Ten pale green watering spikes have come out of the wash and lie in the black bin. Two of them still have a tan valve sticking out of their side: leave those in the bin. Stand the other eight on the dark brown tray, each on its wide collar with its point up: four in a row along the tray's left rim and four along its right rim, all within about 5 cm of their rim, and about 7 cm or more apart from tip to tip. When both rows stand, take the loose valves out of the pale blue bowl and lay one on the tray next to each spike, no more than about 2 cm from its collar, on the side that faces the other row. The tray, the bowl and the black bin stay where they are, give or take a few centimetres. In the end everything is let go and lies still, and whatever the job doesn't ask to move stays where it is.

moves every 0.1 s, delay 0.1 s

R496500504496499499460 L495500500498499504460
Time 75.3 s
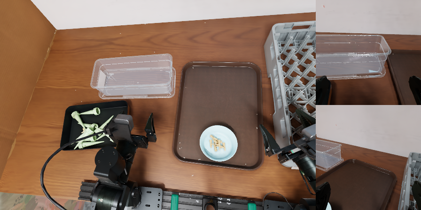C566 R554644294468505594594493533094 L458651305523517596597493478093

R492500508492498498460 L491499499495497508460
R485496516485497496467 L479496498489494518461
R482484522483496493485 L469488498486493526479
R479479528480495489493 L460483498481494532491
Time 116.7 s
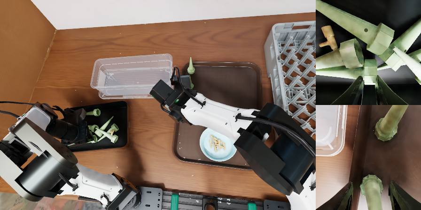C566 R493687328504588548600496499041 L402685297518598502597482517013

R500497501
hold
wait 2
R500486500 L497491505502500501500
R500473500 L494481509504500502500
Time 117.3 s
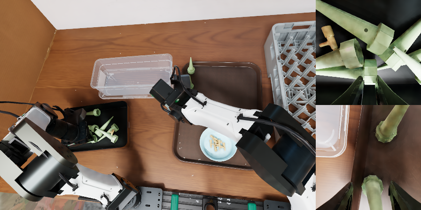C566 R494687327504588548600496499041 L402685297518598502597482517013

R498449502 L497462507503500501500
R493428507503500503500 L501446505502500501500
R495429504508492504500 L518441512503490497500
R499441500513484504500 L533441520505480493500
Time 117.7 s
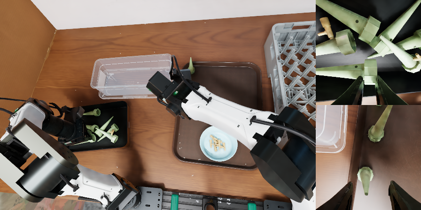C566 R495670327504588548600496499041 L405674296523597499595477520013

R508463491517474498500 L550448526503470487500
R516483484519467490500 L558452529501464483500
R520494481522465484500 L563454532497461481500
R521496480525465480500 L565453532493459479500
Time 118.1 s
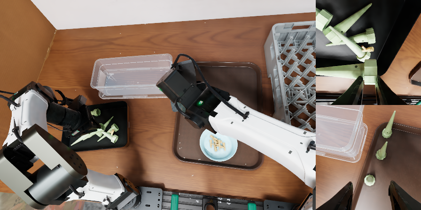C566 R497657325485572567597498524041 L423663303539592503582464545013

R520495480527467477500 L568455532488460478500
R519496481529469475500 L569458531484460476500
R519497481531472473495 L570462529478462476500
R520499479533475471495 L569466527473463475500
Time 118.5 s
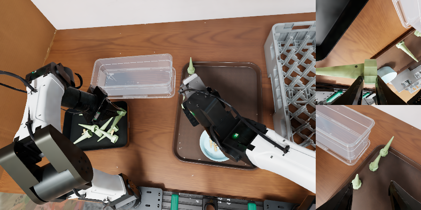C566 R502651319470549582585474547039 L446653312556583505553460575013

R520501478534479470500 L568472527467466476500
R520502477535483469500 L567474526464468477500
R516505479535487468500 L568476526460471479500
R511506482535491467500 L567477525458473480500
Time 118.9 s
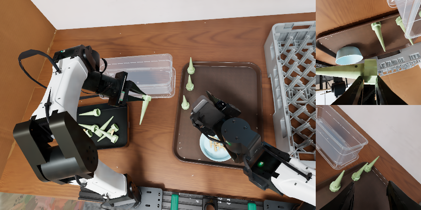C566 R509645312461518590569441541037 L469649320572569495522483596013

R499507493525495471500 L563479524458476483500
R489512503514498474500 L558479522459479485500
R489511505506500482500 L543480518468484489500
R492505504504500490500 L530481514476488492500
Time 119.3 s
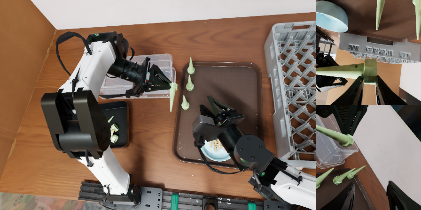C566 R508646310459507591552420530037 L488647326582554484505522597013

R494500504503501495500 L514483509486491495500
R495500505501501496500 L506485505493494496500
R494502504500501496500 L502487502497496497500
R494501504 L501488502500498498500
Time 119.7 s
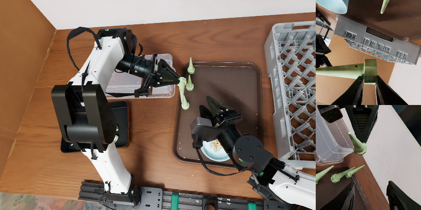C566 R508645310459506591549418528037 L492645328585550483499534594013

R496501503 L501489502
R498503502 L500489502
R499502501 L500490501
L500492501
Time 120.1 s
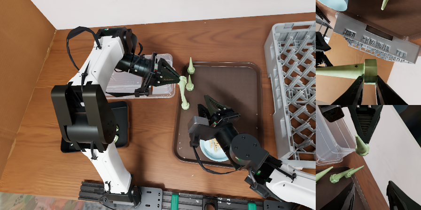C566 R507645311460507591548417527037 L492644329585549483499534594013

L500494500
L499495500
L499496499
L499497500
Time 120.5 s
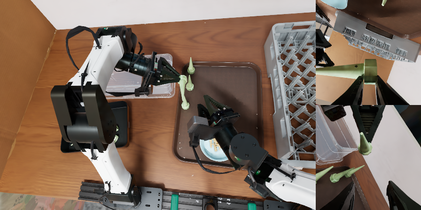C566 R507646311460507591548416528037 L492644329586549483499535594013

L499497500
L500497500
L500497499
L500498499
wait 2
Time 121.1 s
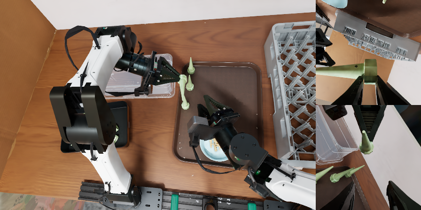C566 R507646311460507591548416528037 L492643329586549484499533594013

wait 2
R492499505501498500500
R483498510
R472495517501497499500
R466490520502496499500
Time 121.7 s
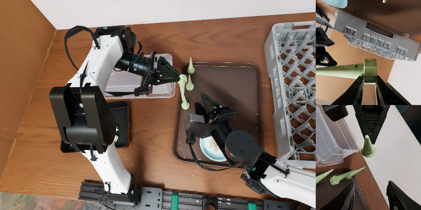C566 R502645314460507591547416528037 L492643329586549484499533594013

R470490518502497499500
R475494513501497499500
R482497508
R486498506
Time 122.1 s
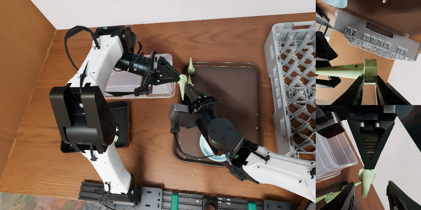C566 R494642320458506591547416527037 L492643329586549484499533594013

R491499503
R494501501
R497503500
R497503499
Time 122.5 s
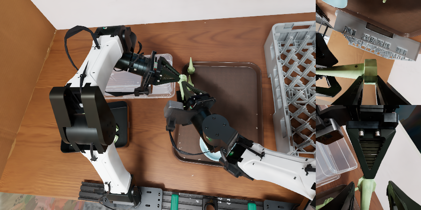C566 R492641321458506591547416527037 L492643329586549484499533594013

R498503499
R498503499
R498503499500499499472
R498502499500499499472
R499500499500499500487
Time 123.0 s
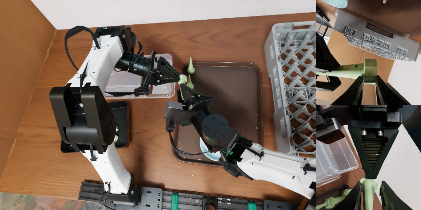C566 R492642321458507590546416528013 L492643328586548484499533594013

R500499500
hold
hold
R499499500500499500504 L499501500500500500520
L499501500500500500520
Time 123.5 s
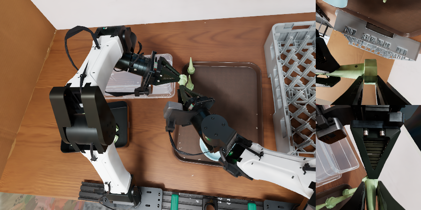C566 R492642321457507590546416528013 L492643329586548484499533594021

L500501500500500500511
hold
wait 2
L486496503500499501500
L472492506500498502500
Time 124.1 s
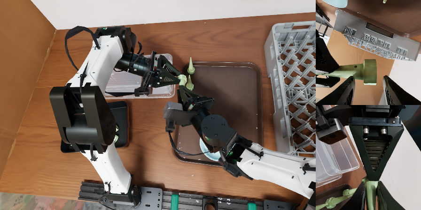C566 R491642321457507590545416528013 L492643328586548483498535594032

R506503493499500501500 L464487506508500502500
R513508487497501501500 L461487508517503501500
R513516484484500502500 L465493499530509502500
R509521483472498504500 L469493492542513503500
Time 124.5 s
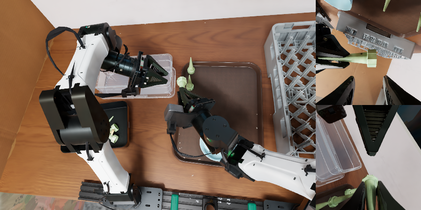C566 R493646318455514588542416535013 L480639328586550488497528596032

R501518484464500509500 L471492484549516505500
R493510488462503514500 L472492479551518507500
R489509491462508517500 L471496479550520509500
R489514492461511516500 L470499479549521511500
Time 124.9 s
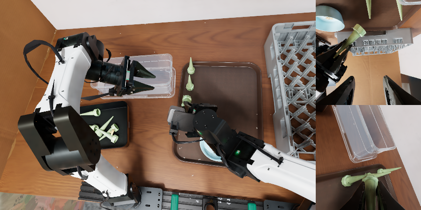C566 R492658311456551573540438568013 L471637321582557503511479597032

R491523494461515514500 L467502479548522514500
R492533496460518510500 L466502477548523516500
R494540495461520507500 L463503475547524519500
R494539496463521506500 L461505473546525521500
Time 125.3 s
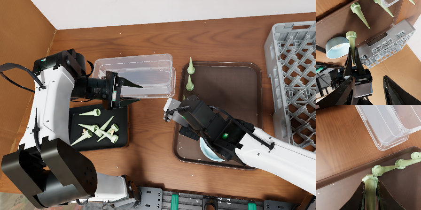C566 R491668308462577551553473580013 L461636313576563516532442575032

R496530499471519505500 L465506477545527524500
R497523500479517504500 L470507480543528526500
R499513501488512503500 L473507482541530529500
R501507501494508502500 L473507483539530530500
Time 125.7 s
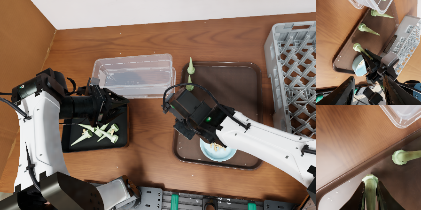C566 R489676307465587536565495576013 L451638305566569530560428535032

R503504502497505500500 L472507482536530532500
R504504503498504499500 L471507482534531534500
R504504504499504499500 L470508481532532536500
R505505503499504499500 L469508480529533538500
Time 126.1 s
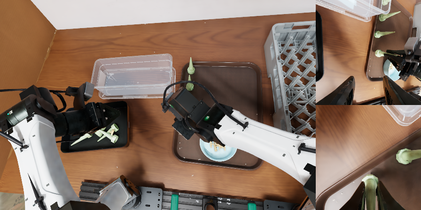C566 R489676307465587535567498574013 L442639299552575540584446493032

R505505503499503498500 L469509480525533538500
R504503502 L470509481522533538500
R502502501 L476508485516528531500
L481506489511523525500
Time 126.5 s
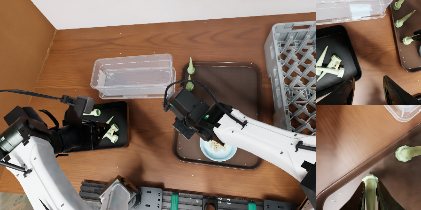C566 R489677307466588533568499573013 L434641293536581547590483461032

R501499502 L488504495506515516500
L493502498504510509500
L496501499502505505500
L496501500501503503500
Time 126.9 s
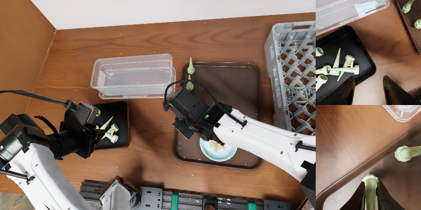C566 R489677307467588534569498573013 L432641291532582548586496449032

L497501500
L496501501
L497501501
L498500501
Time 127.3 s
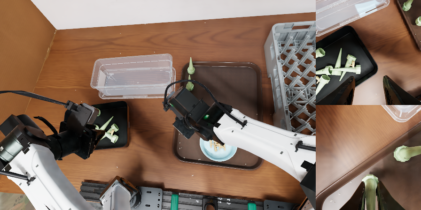C566 R490677307467588534569498572013 L431641291531582548585498448032

hold
hold
L491505507497496498495
L483511514495493497495
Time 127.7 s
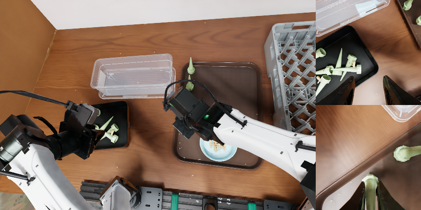C566 R490677307467588534569498572013 L430642292530582548585499448030

L470522525489486495500
L462529532485479494500
L456533537481472493500
L452531539479466493500
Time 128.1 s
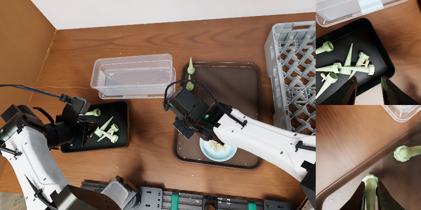C566 R490677307467588534569498572013 L418653302528587541592489462028

L448529539483469495500
L445528538486473496500
L462528530491482498500
L478529524495488500500
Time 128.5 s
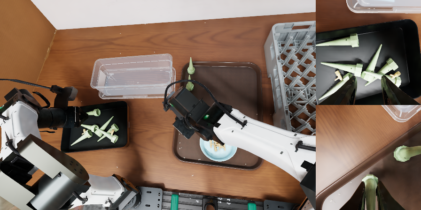C566 R490677307467588534569498572013 L401665314522592533597480489028

L492517513497493500500
L500507507498496499500
L503502503498497499500
L503500504
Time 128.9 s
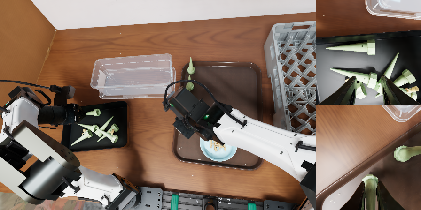C566 R490677307467588534569498572013 L398669317520592533598481495028

L503500504
L503500504
L502500503
hold
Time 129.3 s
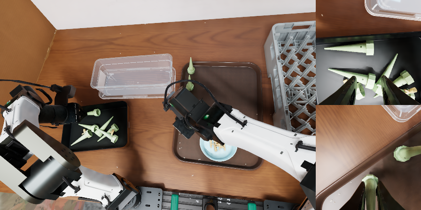C566 R490677307467588534569498572013 L399669317520592533598480496028

hold
hold
hold
hold
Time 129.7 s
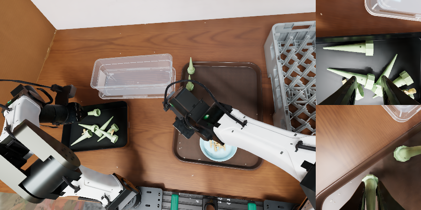C566 R490677307467588534569498572013 L399670317520593532598480497028

L499499501
R501509499 L501507505
R503518498500501500500 L504516509502499501500
R504522497 L508527510
R508526493498501498500 L514536505497498497500
R507520494498501498500 L515539501495498496500
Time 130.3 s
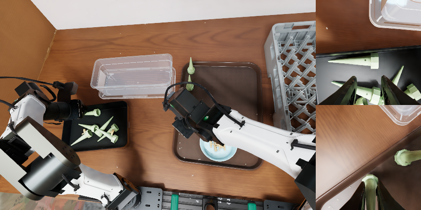C566 R489680308465587536569498572013 L399675324516591537599484495028

R506514495 L513536500495498496500
R506510495 L510527497496498497500
R506510495 L509521495497499497500
R506510495 L508514493497499498500
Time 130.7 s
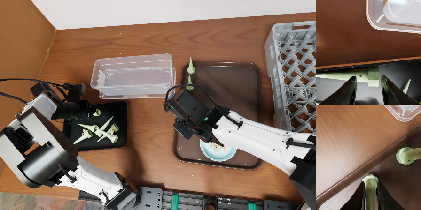C566 R489682308466587536569498572013 L401683326517592536598483496028

R505508496 L507510492497499498500
R503504498 L506508492497499498500
R503504498 L505508492497500498500
R503504498 L505508492497500498500
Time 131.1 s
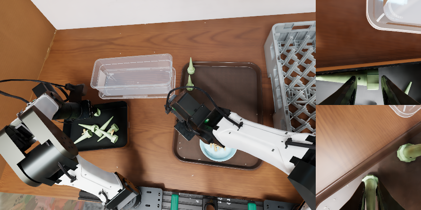C566 R490682307466587535569498572013 L401684326517592536598483497028

R503504498 L505507492498500498500
R503504498499501499526 L505506493498500498480
R503504498499501499526 L503503496499500499480
R501502499499500499515 L501501498499500500492
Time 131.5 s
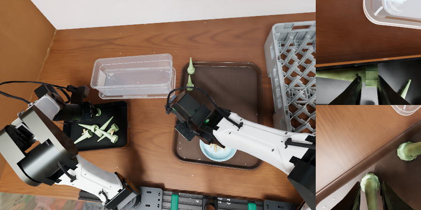C566 R491684307467588535569497572038 L403685325519592534598481497014

L500502497499500500495
R499498501 L500502497499500500495
R499497501 L501502497499500500495
R498497501 L501502497499500500504
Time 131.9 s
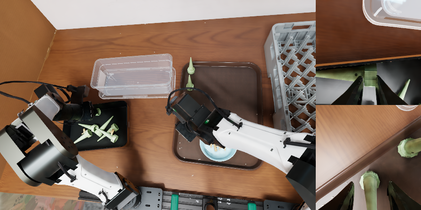C566 R491684306468588534569497572038 L403685325519592534598481497014

R498497502 L501502497
R498496502 L501502497
R498496502 L501502497
R497496502 L500502497
R497496502 L500502497
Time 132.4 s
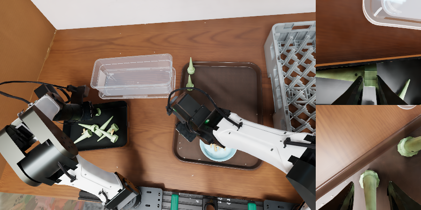C566 R491684307468588534569497572038 L403685325519592534598481497014

R498498501 L501502497
L501502497
L500502497
L500502497
R499492500 L496490496501499501500
R499485500 L491479495502498502500
